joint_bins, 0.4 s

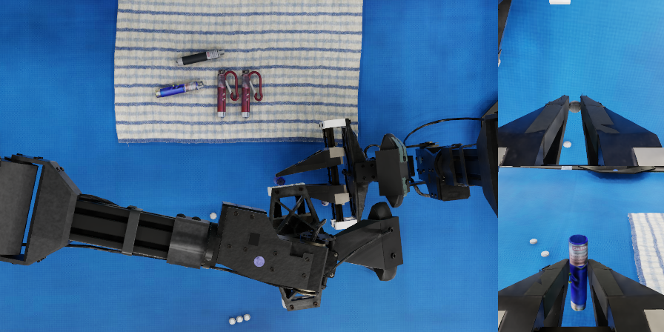R joints 8 33 61 2 -93 0, -44 -71 61, -10 99 -2, 99 10 1, 12. L joints -13 47 -43 0 89 -19, -121 -71 81, 1 4 -100, -99 -11 -2, 7. Camera -20 -14 860, 0 -1 -100, -2 -100 1

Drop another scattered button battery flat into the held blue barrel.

128 128 128 128 128 128 0 141 123 129 129 132 141 19
